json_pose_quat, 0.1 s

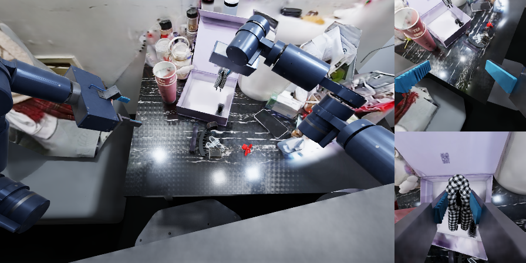R 706 -258 137, 43 4 -90, -42 -87 -24, 30. L 500 99 248, 17 -55 -82, -95 -30 0, 91. Base. Head -12 62. Camera 152 -16 705, 47 -12 -88, -21 -98 2
{"right": {"position": [0.706, -0.258, 0.137], "rotation": [0.074, -0.945, 0.240, -0.211], "gripper": 0.030}, "left": {"position": [0.500, 0.099, 0.248], "rotation": [0.180, 0.769, -0.563, 0.242], "gripper": 0.091}, "base": [0.000, 0.000, 0.000], "head": [-0.207, 1.082]}

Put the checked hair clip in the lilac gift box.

{"right": {"position": [0.706, -0.257, 0.136], "rotation": [0.077, -0.944, 0.240, -0.212], "gripper": 0.023}}
